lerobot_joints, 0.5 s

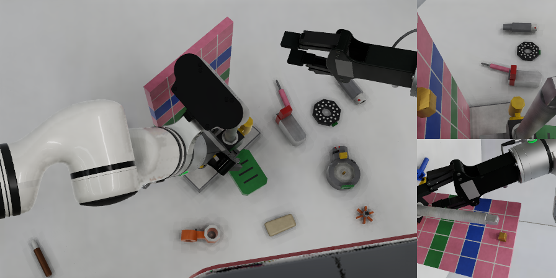R joints 16 70 -132 -88 -11 -30 -37, 395 -101 306, 50 82 -28, 1 31 95, 37. L joints -60 -94 154 90 -42 -44 329, 351 -4 137, 31 -40 -86, -84 -54 -6, 40. Camera 100 55 831, 35 -6 -93, -16 -99 0
{"right_j1.pos": 15.9, "right_j2.pos": 69.6, "right_j3.pos": -131.7, "right_j4.pos": -88.1, "right_j5.pos": -11.1, "right_j6.pos": -30.1, "right_j7.pos": -36.9, "right_grip.pos": 60, "left_j1.pos": -59.6, "left_j2.pos": -93.9, "left_j3.pos": 153.7, "left_j4.pos": 90.4, "left_j5.pos": -42.0, "left_j6.pos": -44.2, "left_j7.pos": 329.4, "left_grip.pos": 65}

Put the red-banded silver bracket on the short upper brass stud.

{"right_j1.pos": 3.4, "right_j2.pos": 70.1, "right_j3.pos": -130.9, "right_j4.pos": -109.5, "right_j5.pos": -18.5, "right_j6.pos": -3.9, "right_j7.pos": -47.1, "right_grip.pos": 59, "left_j1.pos": -59.5, "left_j2.pos": -93.4, "left_j3.pos": 153.6, "left_j4.pos": 91.0, "left_j5.pos": -42.0, "left_j6.pos": -44.5, "left_j7.pos": 329.3, "left_grip.pos": 66}
